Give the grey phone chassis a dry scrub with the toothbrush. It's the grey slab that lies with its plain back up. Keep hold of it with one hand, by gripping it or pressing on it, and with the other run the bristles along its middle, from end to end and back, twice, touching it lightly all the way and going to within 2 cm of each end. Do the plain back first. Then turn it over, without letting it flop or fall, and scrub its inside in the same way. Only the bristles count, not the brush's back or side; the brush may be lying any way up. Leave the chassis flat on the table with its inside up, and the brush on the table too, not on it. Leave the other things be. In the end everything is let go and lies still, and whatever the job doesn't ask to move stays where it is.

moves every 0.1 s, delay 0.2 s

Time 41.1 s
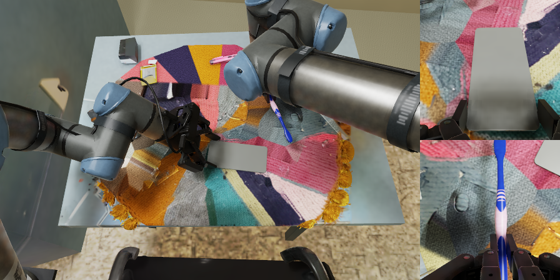C564 R529676366515598487409509460012 L496690333570571490486500401075

R482525510490470500490
R489528505494483500490
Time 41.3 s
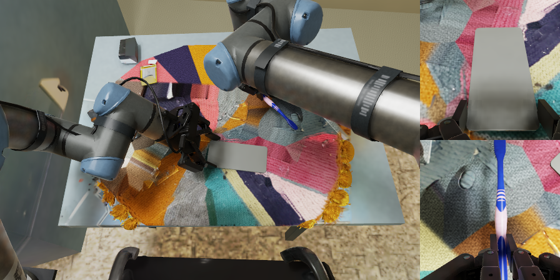C564 R525679370521596484426505433012 L496690333570571490486500401075

R497522500498495500490
R498515500
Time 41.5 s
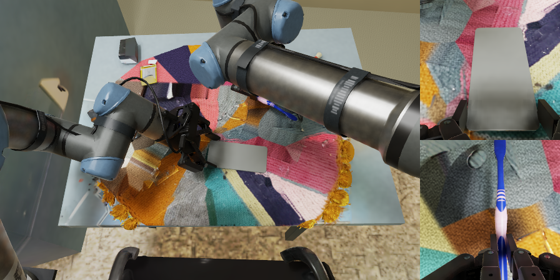C564 R522683372524595482439500420012 L496690333570571490486500401075

R499507499
R499504500
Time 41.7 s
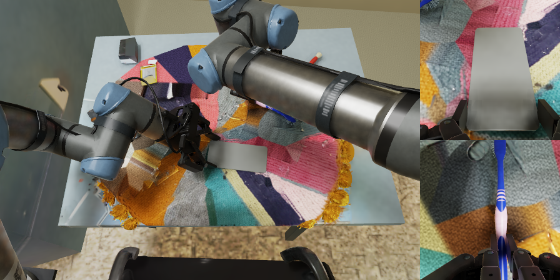C564 R521687372525595482442499419012 L496690333570571490486500401075

hold
hold
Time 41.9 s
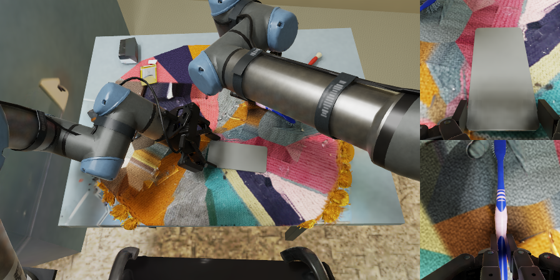C564 R521688372524595482442499419012 L496690333570571490486500401075

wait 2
R500500500500500500540
R500499500500500500540
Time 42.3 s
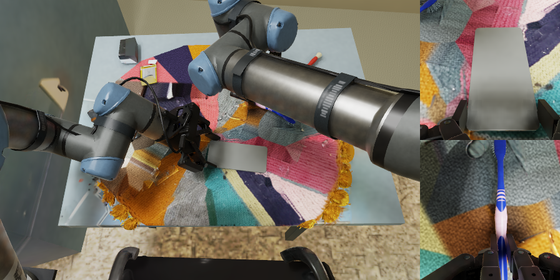C564 R521688372525595482442499419012 L496690333570571490486500401075

R500492500500500500540 L500493500
R500486500500500500540 L500486500
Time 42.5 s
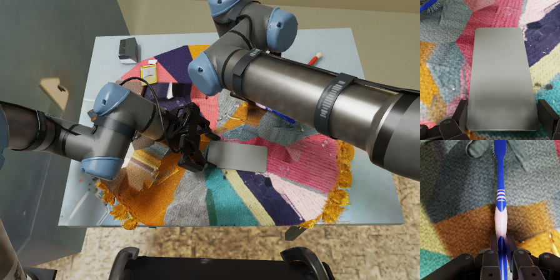C564 R521688372525595482442499419018 L496690333570571490486500401075

R501466497501500500540 L501469499494495501490
R502449495503499500538 L502458499488490502490
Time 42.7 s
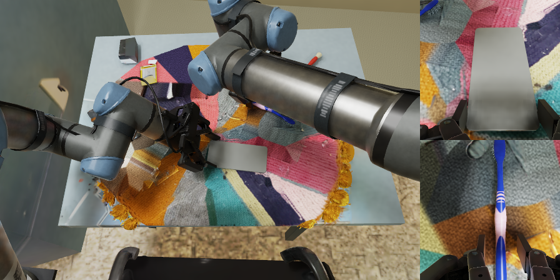C564 R521687372525595482442499419043 L496689333570571490486500401075

R507436483509498501525 L505457498475480505490
R512435473514497502512 L506465497466474506490
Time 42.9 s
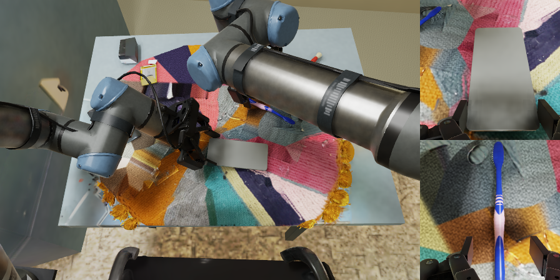C564 R521682371525595482442500418069 L496683333570571490489496401075

R515440460520496504500 L507474496460469508490
R514445456523496505500 L506476496460468508490
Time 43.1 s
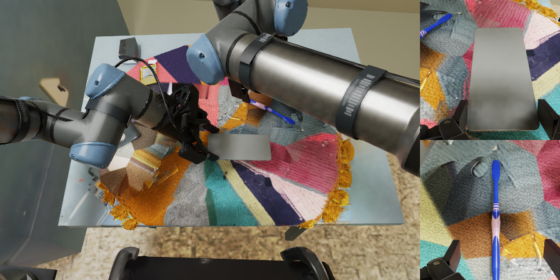C564 R523671368525596488443504418088 L497675332569571487502480402075

R510455450528496509500 L507479496461468510490
R505459448531497512500 L507480495460468511490
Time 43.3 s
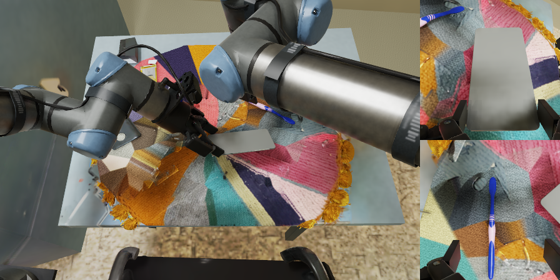C564 R525660361523597501445513417088 L498671332568571482522457412075

R497472447533498518500 L508481495461469512490
R489479449534499522500 L507481496461469513490
